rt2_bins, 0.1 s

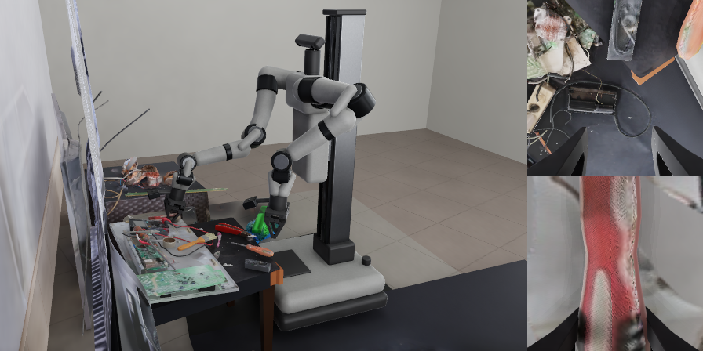R 593 -53 58, 33 -2 -94, -2 -100 1, 32. L 319 358 149, 7 -4 -100, -52 -85 0, 39. Base. Camera 830 1617 840, -33 -88 -34, -94 35 0

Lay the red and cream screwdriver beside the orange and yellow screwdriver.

0 126 129 137 128 127 128 255 128 128 128 128 128 128 141 128 128 128
